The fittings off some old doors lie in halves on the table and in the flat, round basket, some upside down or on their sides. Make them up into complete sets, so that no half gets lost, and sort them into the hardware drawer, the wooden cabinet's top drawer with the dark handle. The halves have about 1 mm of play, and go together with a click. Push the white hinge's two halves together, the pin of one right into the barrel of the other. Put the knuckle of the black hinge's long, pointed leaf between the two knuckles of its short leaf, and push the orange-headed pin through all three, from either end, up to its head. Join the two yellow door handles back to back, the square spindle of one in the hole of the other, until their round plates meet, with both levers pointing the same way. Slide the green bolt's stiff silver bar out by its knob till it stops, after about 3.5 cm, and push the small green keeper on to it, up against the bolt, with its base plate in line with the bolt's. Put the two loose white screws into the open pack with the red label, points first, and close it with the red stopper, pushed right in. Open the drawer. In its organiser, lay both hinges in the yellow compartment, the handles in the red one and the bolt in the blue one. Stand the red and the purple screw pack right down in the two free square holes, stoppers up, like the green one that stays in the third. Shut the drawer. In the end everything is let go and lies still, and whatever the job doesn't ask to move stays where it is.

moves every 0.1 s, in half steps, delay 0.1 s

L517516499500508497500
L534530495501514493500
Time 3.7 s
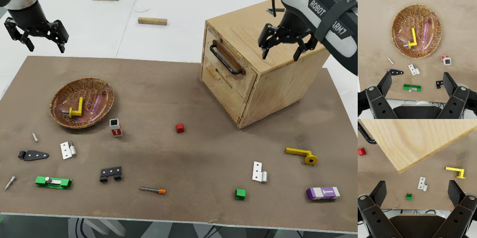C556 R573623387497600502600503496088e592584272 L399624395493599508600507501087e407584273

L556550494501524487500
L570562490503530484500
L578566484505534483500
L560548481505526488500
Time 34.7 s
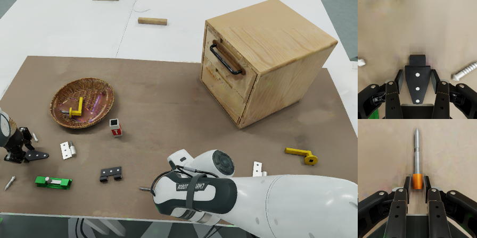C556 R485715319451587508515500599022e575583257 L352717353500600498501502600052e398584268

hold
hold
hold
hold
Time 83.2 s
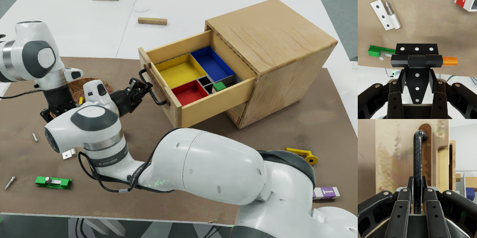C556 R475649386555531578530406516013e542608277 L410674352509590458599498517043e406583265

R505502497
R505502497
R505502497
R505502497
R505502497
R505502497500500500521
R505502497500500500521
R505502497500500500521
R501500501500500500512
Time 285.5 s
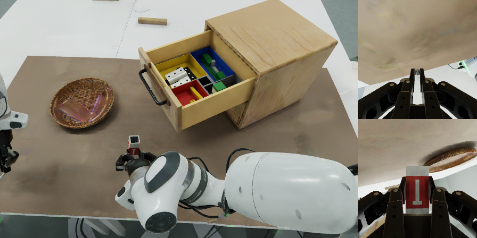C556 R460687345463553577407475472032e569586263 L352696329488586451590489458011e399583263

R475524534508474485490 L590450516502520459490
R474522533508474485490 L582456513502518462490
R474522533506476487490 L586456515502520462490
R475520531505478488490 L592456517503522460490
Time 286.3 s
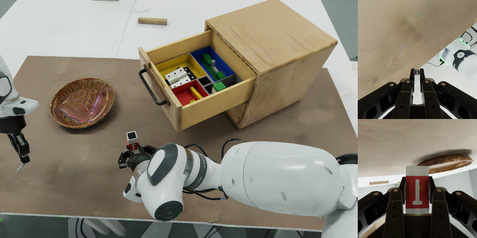C556 R458690351458551575410486459032e567588267 L374685333507587451571461441011e400582260

R485510508498490496490 L588460519506520463490
R485510508498492496490 L592458520508522461490
R485510508498492496490 L583462518508518464490
R488510508500494497490 L588460519509520463490
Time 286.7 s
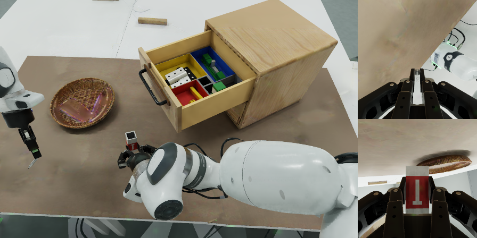C556 R457690351457551574410487458032e566588268 L385681336516586452557452434011e400582260

R491508508 L590458519510520461490
R493506502 L583462518511518464490
R496502499 L586460520512518462490
R498498496 L591458521513520461490
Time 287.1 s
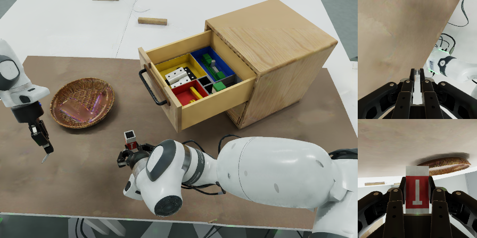C556 R456691352456552573411487456032e565589269 L397677338525585453542447427011e400582260

R500496497 L582460519512518465490
R503496497 L586460520513518464490
R504496498 L591458521515520462490
R506496500 L582462519515516465490
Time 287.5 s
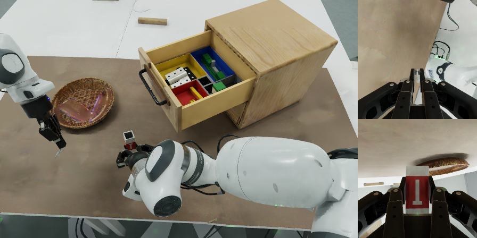C556 R456691352456552573411487456032e565589270 L409672341534582454525445420011e401582260

R506496500 L583460520515518465490
R506496500 L588458522516518464490
R504496498 L581462521515516465490
R504496498 L585460522518516465490
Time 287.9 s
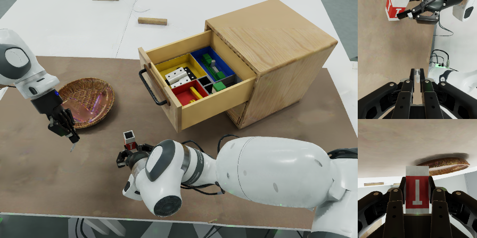C556 R456691352456552573411487456032e565589270 L420668344543579456509448415011e401582260

R504496498 L589460523519518463490
R504496498 L579464522516514466490
R504498498 L582464525519514466490
R504498498 L587464529521516465490
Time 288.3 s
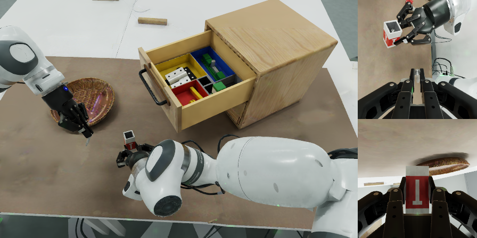C556 R456691352456552573411487456032e565589270 L432664346551575458493455411011e402582260

R504500498 L578468529519514469490
R504500498 L583472533522512469490
R504502498 L583474539524512467490
L579478541522510469490
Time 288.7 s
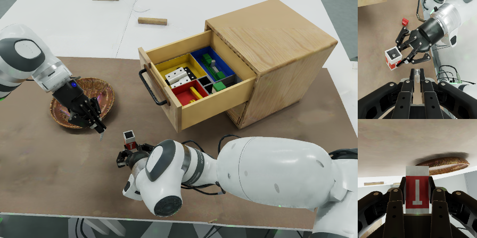C556 R456691352456552573411487456032e566589269 L443659348559570460478465409011e402582261

L573488541521508473490
L563498540521506476490
L555502538519504479490
L546504535516502482490
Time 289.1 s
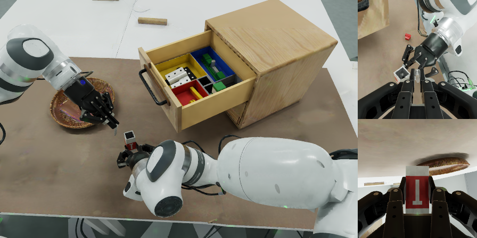C556 R456691352456552573411487456032e566589269 L452657351564566462469477408011e403582262

L539504532513500485490
L533504529512500487490
L527508524511498488490
L523512523511498488490
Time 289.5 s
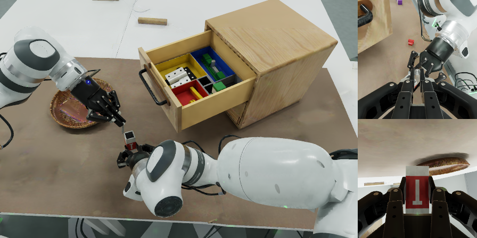C556 R456691352456552573411487456032e566589269 L456658352567564462465483408011e404582264

L521516521511498488490
L518520519509498487490
L517516517506496490490
L512512516507494493490
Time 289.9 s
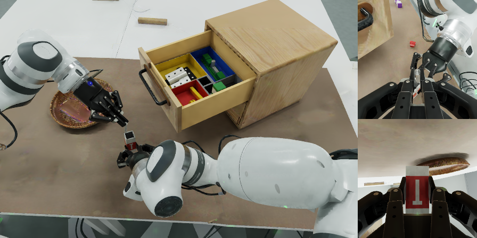C556 R456691352456552573411487456032e566589269 L457660353568563463462487408011e405583265

L511506515505494494490
L511504515505492494490
L511502515504492496490
L509502514504492496490
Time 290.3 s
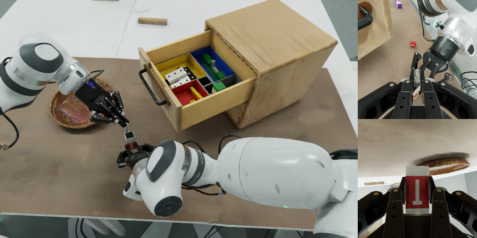C556 R456691352456552574411487456032e566589269 L458660354569563464462488408011e405583265

L508502509503494497490
L504500504
hold
hold
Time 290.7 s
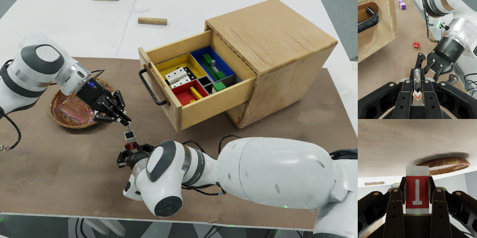C556 R456691352456552574411487456032e566589269 L459661355570562466464489407011e405583265

L499496499
L499496499
hold
hold
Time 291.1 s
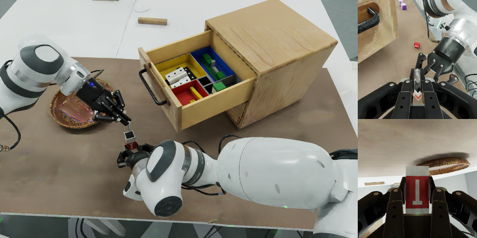C556 R456691352456552574411487456032e566589269 L459660355571562466465490407011e405583265

hold
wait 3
L499506501
L497510500
L496522499499500501490
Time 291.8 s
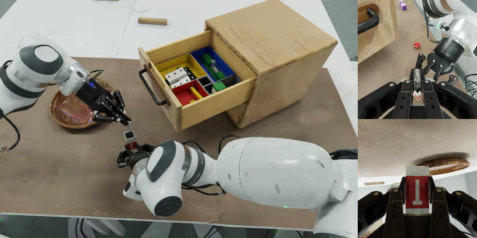C556 R456691352456552574411487456032e566589269 L459661355571562466465490407011e405583265

L493530496495500503490
L491540495493502505490
L490544496492502509490
L489540501492502509490
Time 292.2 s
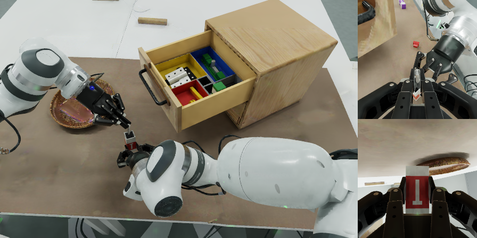C556 R456691352456552574411487456032e566589269 L458664354571562465466487407011e405583265

L490538502495502509490
L489536504496504507490
L487534502498504509490
L489534501498504509490
